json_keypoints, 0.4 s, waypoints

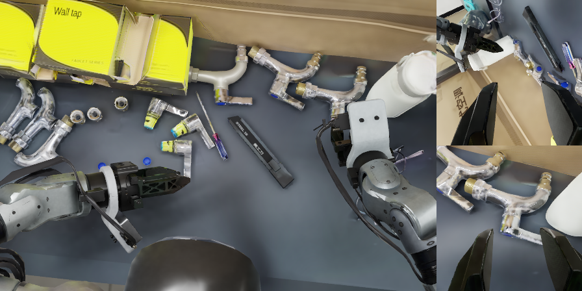R 312 -187 72, 68 15 -71, 24 -97 2, 39. L 197 63 117, 29 -88 -39, 24 46 -86, 37. Camera 121 -4 943, 15 2 -99, 11 -99 0
{"right": {"points": [229.8, -205.8, 157.9, 304.7, -158.6, 71.7, 318.8, -215.9, 72.8]}, "left": {"points": [162.5, 168.3, 163.1, 203.9, 76.0, 92.5, 190.0, 50.1, 141.2]}}

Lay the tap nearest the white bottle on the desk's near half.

{"right": {"points": [254.2, -183.9, 154.5, 320.7, -149.7, 56.2, 324.7, -207.9, 56.0]}, "left": {"points": [162.0, 167.1, 164.4, 217.0, 74.4, 104.8, 176.2, 48.7, 133.5]}}
